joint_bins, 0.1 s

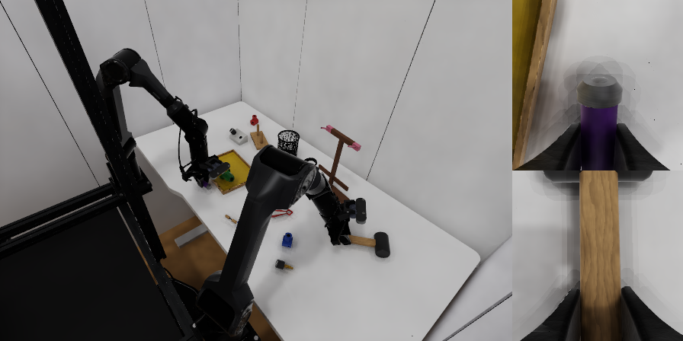R joints 15 120 -66 -54 40 110, 413 -307 20, 33 -44 -84, -79 -61 1, 22. L joints -40 98 -42 5 39 34, 191 149 22, -2 4 -100, -98 -20 1, 17. Camera -83 -512 696, 46 59 -67, 79 -61 0

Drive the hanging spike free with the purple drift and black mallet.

128 125 127 131 130 124 0 129 121 123 127 137 125 0
